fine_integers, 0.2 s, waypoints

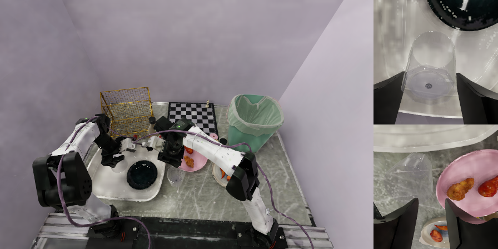R 258 66 133, 0 26 -97, 100 -8 -2, 39. L 277 362 94, 1 -26 -97, -98 -17 4, 72. Camera -75 20 809, 63 1 -77, 4 -100 3
25773,6589,13305,-21640,-19874,-2566,3897,27682,36155,9378,22503,-18861,2593,7237

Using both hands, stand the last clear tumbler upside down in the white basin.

25522,6620,9501,-21796,-19934,-1738,3960,28256,36415,8605,22636,-19044,2845,3141
